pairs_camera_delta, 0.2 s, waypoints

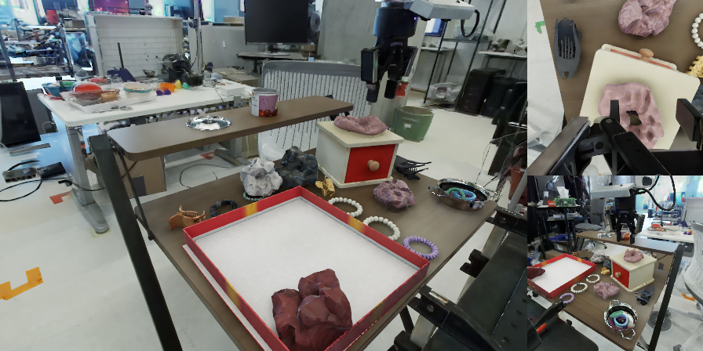R 247 -167 641, -1 88 47, -82 26 -51, 57. Camera 336, 4 -89 -46

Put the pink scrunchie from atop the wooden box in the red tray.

position x=+1 y=-11 z=+61 rotation rx=-0.7 ry=-5.5 rz=-1.1 grip=-5
